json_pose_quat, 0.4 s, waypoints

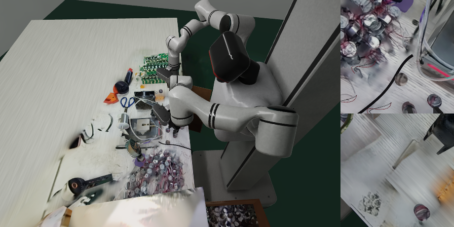R 225 -345 50, 0 0 -100, 74 -67 0, 36. L 238 -71 56, 6 1 -100, 53 -85 3, 36. Camera 265 493 924, -2 -61 -79, -100 3 0
{"right": {"position": [0.225, -0.345, 0.050], "rotation": [0.001, 0.915, 0.404, 0.002], "gripper": 0.036}, "left": {"position": [0.238, -0.071, 0.056], "rotation": [0.006, 0.960, 0.277, 0.032], "gripper": 0.036}}

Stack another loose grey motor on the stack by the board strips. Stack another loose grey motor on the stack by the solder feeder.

{"right": {"position": [0.204, -0.378, 0.046], "rotation": [0.002, 0.916, 0.401, 0.002], "gripper": 0.037}, "left": {"position": [0.244, -0.078, 0.057], "rotation": [0.010, 0.996, 0.068, 0.064], "gripper": 0.037}}
